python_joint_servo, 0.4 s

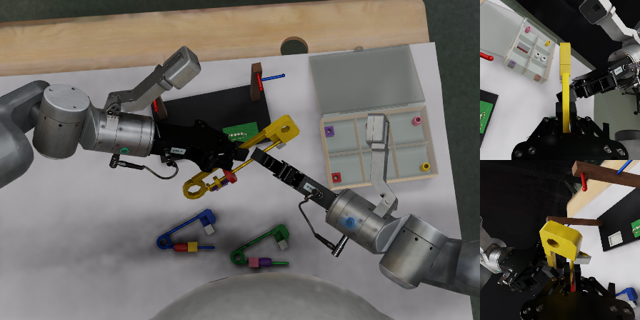R joints 25 65 -82 -126 121 -21 1, 320 -36 208, 63 72 -31, -6 -35 -94, 4. L joints -79 49 112 -98 -92 17 -37, 330 -3 223, -13 -90 -43, -78 -17 61, 8. Camera 133 11 1190, 19 -2 -98, -8 -100 0
right.servo_j([0.438, 1.132, -1.440, -2.203, 2.119, -0.361, 0.025])
right.gripper.move(0.004)
left.servo_j([-1.374, 0.854, 1.957, -1.718, -1.613, 0.302, -0.642])
left.gripper.move(0.008)

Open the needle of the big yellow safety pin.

right.servo_j([0.431, 1.126, -1.456, -2.245, 2.039, -0.444, -0.050])
right.gripper.move(0.000)
left.servo_j([-1.375, 0.853, 1.957, -1.717, -1.612, 0.303, -0.642])
left.gripper.move(0.000)
